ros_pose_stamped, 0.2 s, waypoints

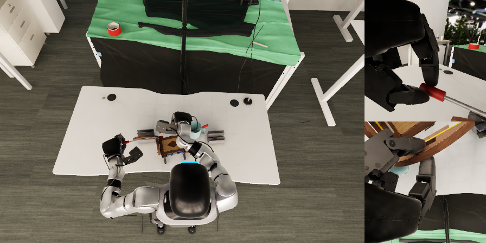R 368 52 186, -4 26 -96, 98 19 1, 10, tips 5 75 128, 3 93 124, -44 44 62. L 307 307 140, 52 -3 -85, -84 -19 -51, 11, tips 18 -72 127, 17 -86 129, -33 -36 59. Camera -133 37 1129, 50 -3 -87, -1 -100 2
right_pose: {position: {x: 0.3680, y: 0.0518, z: 0.1861}, orientation: {x: -0.630, y: -0.765, z: -0.087, w: 0.101}}
right_gripper: {position: 0.0096}
right_thumb: {thumb_x: 0.0045, thumb_y: 0.0750, thumb_z: 0.1282}
right_index: {index_x: 0.0032, index_y: 0.0926, index_z: 0.1235}
right_middle: {middle_x: -0.0436, middle_y: 0.0445, middle_z: 0.0621}
left_pose: {position: {x: 0.3066, y: 0.3069, z: 0.1396}, orientation: {x: -0.740, y: 0.615, z: -0.219, w: 0.163}}
left_gripper: {position: 0.0107}
left_thumb: {thumb_x: 0.0179, thumb_y: -0.0723, thumb_z: 0.1273}
left_index: {index_x: 0.0175, index_y: -0.0862, index_z: 0.1295}
left_middle: {middle_x: -0.0328, middle_y: -0.0365, middle_z: 0.0590}

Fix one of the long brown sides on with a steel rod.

right_pose: {position: {x: 0.3661, y: 0.0569, z: 0.1753}, orientation: {x: -0.628, y: -0.767, z: -0.080, w: 0.102}}
right_gripper: {position: 0.0000}
right_index: {index_x: 0.0032, index_y: 0.0927, index_z: 0.1236}
left_pose: {position: {x: 0.3079, y: 0.3068, z: 0.1318}, orientation: {x: -0.738, y: 0.615, z: -0.221, w: 0.165}}
left_gripper: {position: 0.0000}
left_thumb: {thumb_x: 0.0178, thumb_y: -0.0722, thumb_z: 0.1274}
